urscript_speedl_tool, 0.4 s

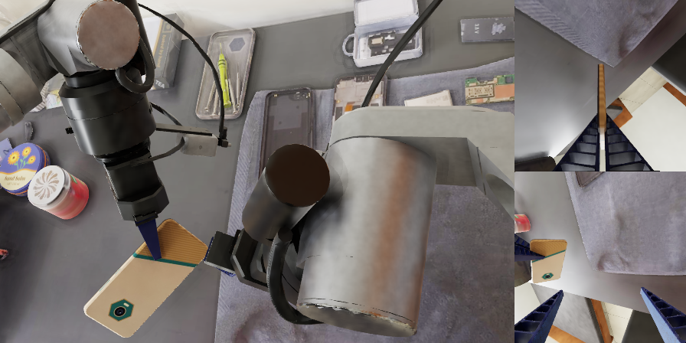R -196 559 149, -49 86 17, 80 52 -29, 103. L -373 599 220, -7 82 -57, 57 -44 -70, 8. Camera 722, -33 84 43, 93 37 0

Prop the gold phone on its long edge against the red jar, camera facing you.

speedl(in_tool([0.003, 0.000, -0.004, -0.03, 0.00, -0.01]), a=5) # right
rq_move(0) # right
speedl(in_tool([-0.064, -0.087, -0.010, 0.25, -0.17, 0.30]), a=5) # left
rq_move(255) # left
